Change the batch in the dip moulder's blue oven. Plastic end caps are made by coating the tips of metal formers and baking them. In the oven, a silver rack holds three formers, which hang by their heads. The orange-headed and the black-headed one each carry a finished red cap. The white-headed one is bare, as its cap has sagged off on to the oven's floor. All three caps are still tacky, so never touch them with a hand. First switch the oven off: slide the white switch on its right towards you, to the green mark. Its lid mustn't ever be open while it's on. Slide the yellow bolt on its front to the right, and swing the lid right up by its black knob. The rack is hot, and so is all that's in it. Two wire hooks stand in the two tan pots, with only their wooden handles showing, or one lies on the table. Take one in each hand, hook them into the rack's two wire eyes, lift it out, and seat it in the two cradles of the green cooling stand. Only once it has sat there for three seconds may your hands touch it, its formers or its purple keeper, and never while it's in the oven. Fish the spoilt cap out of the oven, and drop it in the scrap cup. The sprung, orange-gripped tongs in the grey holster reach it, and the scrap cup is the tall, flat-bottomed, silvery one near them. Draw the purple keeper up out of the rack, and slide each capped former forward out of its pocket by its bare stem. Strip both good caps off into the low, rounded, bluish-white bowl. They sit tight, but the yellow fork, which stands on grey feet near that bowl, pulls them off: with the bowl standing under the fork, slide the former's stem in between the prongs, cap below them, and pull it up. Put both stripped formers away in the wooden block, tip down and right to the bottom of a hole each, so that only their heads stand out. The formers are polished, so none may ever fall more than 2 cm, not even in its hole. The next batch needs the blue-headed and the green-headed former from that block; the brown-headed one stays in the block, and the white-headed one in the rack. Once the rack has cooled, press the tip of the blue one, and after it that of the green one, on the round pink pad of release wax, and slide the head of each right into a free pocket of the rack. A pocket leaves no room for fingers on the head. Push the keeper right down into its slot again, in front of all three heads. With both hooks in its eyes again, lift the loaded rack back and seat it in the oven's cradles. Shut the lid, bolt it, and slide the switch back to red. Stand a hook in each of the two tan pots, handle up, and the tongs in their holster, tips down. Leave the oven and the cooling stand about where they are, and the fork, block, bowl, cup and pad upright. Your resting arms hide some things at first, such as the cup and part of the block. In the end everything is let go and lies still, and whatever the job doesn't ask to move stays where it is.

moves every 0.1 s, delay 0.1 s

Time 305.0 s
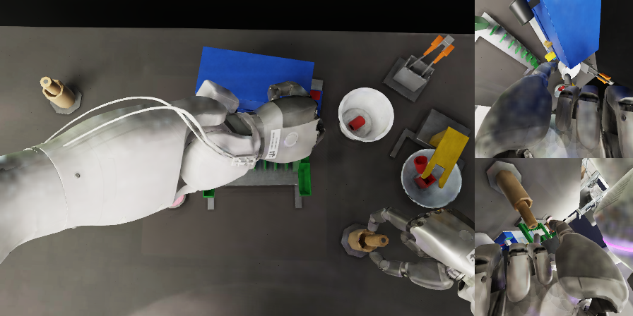C581 R552685244434575499500498400032e621605171 L518672292515584552596476511026e432582242

hold
L490495505500496500500e493496498
L466481515501485500500e475487491
L439466522501473500500e456478482
L425459517500467500500e447475472
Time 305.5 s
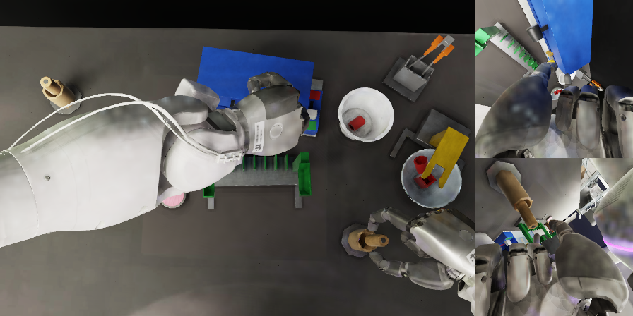C581 R552685244434575499500498400032e621605171 L504665297503584554591476532026e422578238

L426459506500468500500e447480467
L440466496500475499500e455487469
L464480494500485499500e472494479
L487493498500495500500e490499492
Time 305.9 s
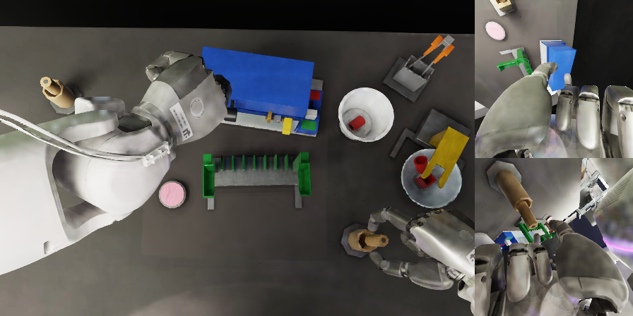C581 R552685244434575499500498400032e621605171 L479651297484584551573475564026e406571228

L498499500
hold
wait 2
R493501514499505502500e500505510
R478503541497514506500e497514535
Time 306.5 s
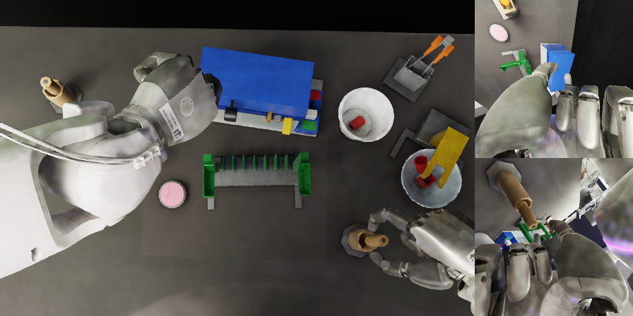C581 R551685247433574501496497400032e621606175 L478651297483584551573476564026e404571226

R470506556494519506500e492514554
R478506543494514503500e491506546
R491502517498505500500e495501520
R498500503
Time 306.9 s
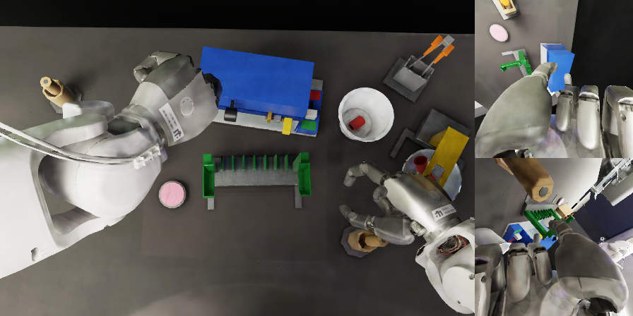C581 R542687263430571509477490403032e619609188 L478651297483584551573476564026e404571226

hold
hold
hold
R499503505500499498500e498502505
R497511518500497492500e494507517
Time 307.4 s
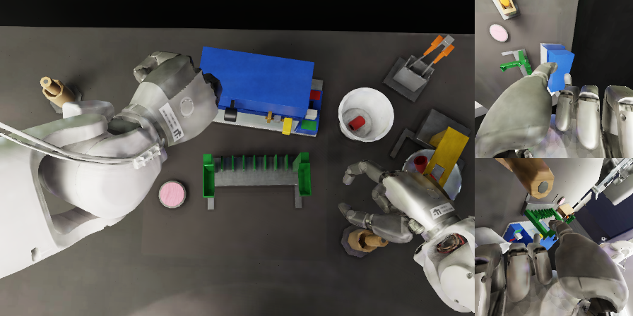C581 R542688264431572509477490403032e617611192 L478651297483584551573476564026e404571226

R495519535500495485500e488513531
R490521548501496481500e480519540
R485519556502499480500e474524542
R483515557503501482500e470527539
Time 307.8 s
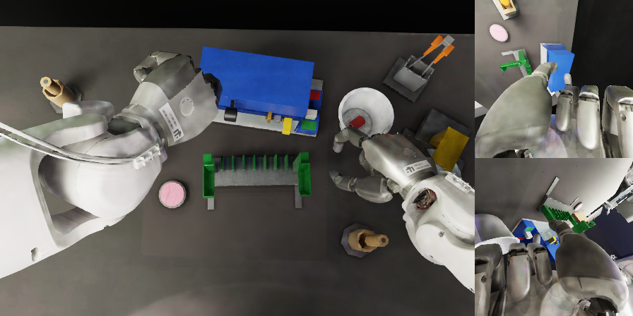C581 R538696285453588508479498402032e610617204 L478651297483584551573476564026e404571226

R483510550503503485500e469526532
R485506538501505489500e473522523
R490503521500504494500e483514513
R496502507e494505504
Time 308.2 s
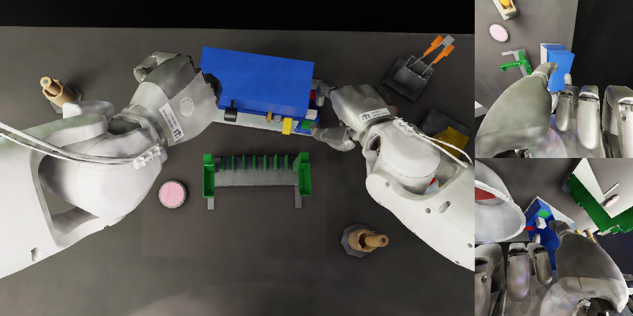C581 R532699301470594513474505404032e600626215 L478651297483584551573476564026e404571226

hold
hold
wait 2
R499505500
R497510501
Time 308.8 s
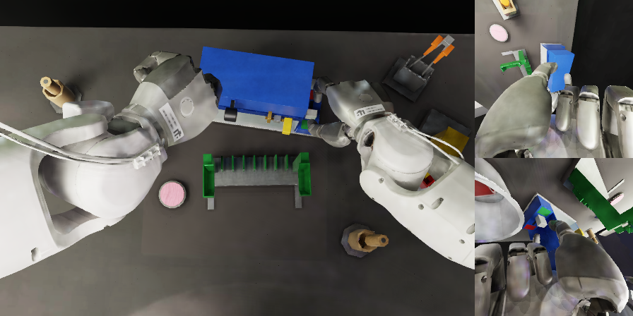C581 R532700302470595513474505404032e598627216 L478651297483584551573476564026e404571226

R496510501
R497508501
R498506501500500500496
R498506501
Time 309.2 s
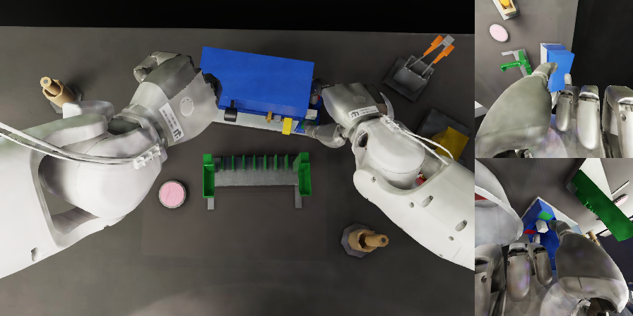C581 R531703302470595513474505404032e596629217 L478651297483584551573476564026e404571226

R498505501
R499504500
R499502500
R499502500
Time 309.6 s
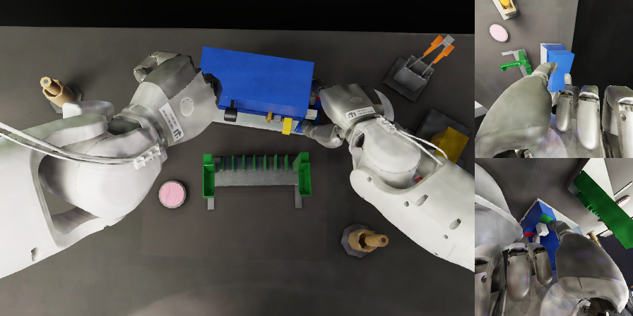C581 R531705302470595513474505404030e596630218 L478651297483584551573476564026e404571226

R500501501500500500471
R500500500500500500471
R500500500500500500490
R500500500500500500490
